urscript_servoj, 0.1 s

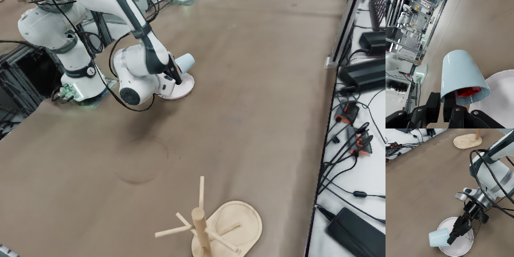R joints -7 20 -4 -144 68 101 -98, 355 180 111, -13 94 -30, 44 -22 -87, 5. Camera 892 -604 737, -35 56 -75, 90 41 -12
servoj([-0.1201, 0.3503, -0.0679, -2.5100, 1.1946, 1.7616, -1.7126])
rq_move(236)

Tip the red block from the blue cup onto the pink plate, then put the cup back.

servoj([-0.1667, 0.4405, -0.0717, -2.4585, 1.1872, 1.6702, -1.8297])
rq_move(255)
